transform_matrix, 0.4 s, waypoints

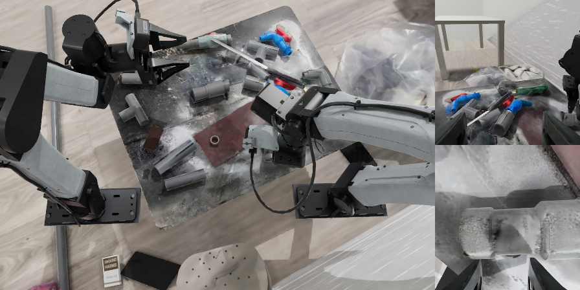R 113 -162 21, -2 -3 -100, 99 -16 -1, 35. L 291 70 189, 11 -99 0, -99 -11 2, 58. Camera -90 15 731, 31 -3 -95, -3 -100 2
right matrix: 0.164 0.986 -0.015 0.113 0.986 -0.165 -0.031 -0.162 -0.033 -0.010 -0.999 0.021; gripper: 0.035
left matrix: 0.022 -0.994 0.108 0.291 0.003 -0.108 -0.994 0.070 1.000 0.022 0.001 0.189; gripper: 0.058

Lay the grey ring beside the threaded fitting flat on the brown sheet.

right matrix: 0.166 0.986 0.002 0.118 0.986 -0.166 -0.006 -0.155 -0.005 0.003 -1.000 0.014; gripper: 0.034
left matrix: 0.021 -0.994 0.108 0.291 0.003 -0.108 -0.994 0.070 1.000 0.022 0.001 0.189; gripper: 0.059
